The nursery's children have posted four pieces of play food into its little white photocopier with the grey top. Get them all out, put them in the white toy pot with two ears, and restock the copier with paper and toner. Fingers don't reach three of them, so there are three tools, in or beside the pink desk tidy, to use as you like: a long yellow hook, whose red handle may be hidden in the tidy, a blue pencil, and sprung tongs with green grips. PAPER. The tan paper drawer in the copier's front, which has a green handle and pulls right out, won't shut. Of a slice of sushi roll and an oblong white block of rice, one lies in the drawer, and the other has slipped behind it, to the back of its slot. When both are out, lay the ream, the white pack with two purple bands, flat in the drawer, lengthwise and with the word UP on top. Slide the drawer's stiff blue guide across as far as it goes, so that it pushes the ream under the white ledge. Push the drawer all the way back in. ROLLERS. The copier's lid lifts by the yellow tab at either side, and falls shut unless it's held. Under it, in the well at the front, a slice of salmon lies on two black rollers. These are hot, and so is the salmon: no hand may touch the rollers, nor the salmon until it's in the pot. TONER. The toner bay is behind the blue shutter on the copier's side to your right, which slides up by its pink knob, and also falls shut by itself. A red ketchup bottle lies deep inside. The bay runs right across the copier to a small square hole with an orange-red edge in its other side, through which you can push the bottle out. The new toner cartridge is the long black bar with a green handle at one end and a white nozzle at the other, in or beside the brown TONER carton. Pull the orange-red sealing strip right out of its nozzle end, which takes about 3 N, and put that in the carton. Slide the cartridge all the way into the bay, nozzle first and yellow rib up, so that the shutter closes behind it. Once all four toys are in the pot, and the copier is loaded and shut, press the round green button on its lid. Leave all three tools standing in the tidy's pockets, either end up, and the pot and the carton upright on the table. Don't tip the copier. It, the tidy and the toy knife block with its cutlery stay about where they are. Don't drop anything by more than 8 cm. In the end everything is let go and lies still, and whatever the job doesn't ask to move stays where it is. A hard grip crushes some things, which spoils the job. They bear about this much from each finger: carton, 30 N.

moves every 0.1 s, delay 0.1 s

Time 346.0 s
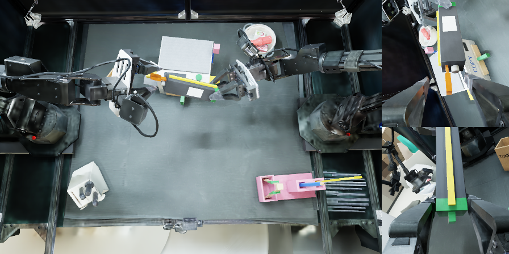C575 R506672320406507468479561576036 L477656323573560533468572438045

L498507502496505498500
L499509499498502501500
L500511497
L500510497
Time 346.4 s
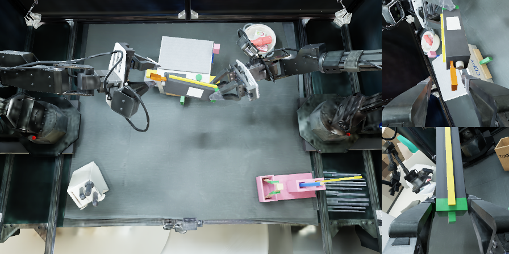C575 R506672320406507468479561576036 L477655324577558528469572438041

L500510497
L500510497
L501509497
L501506497
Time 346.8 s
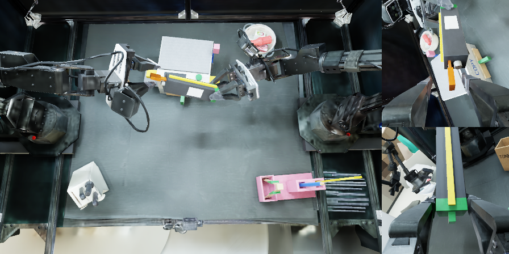C575 R506671320406507468479561577036 L477656324576558528468571438041

L501504498
L500502499
hold
hold
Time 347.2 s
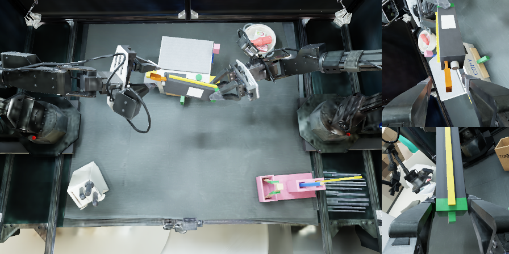C575 R506671320406507468479561577036 L477658324576559528467571438041

hold
L500501500500500500460
L500500500500500500460
L500499500500500499474
L501500500500500500493
